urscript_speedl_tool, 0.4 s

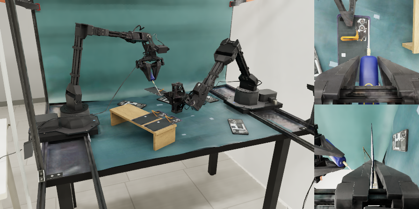R 56 430 1265, -56 1 83, 2 100 0, 2. L -23 355 1289, 15 95 -27, -78 -6 -62, 27. Camera 553, 0 36 93, 100 -1 0

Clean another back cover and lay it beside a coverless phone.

speedl(in_tool([0.000, 0.000, 0.000, 0.00, 0.00, 0.00]), a=5) # right
rq_move(255) # right
speedl(in_tool([0.000, -0.001, -0.001, 0.00, 0.00, 0.00]), a=5) # left
rq_move(255) # left
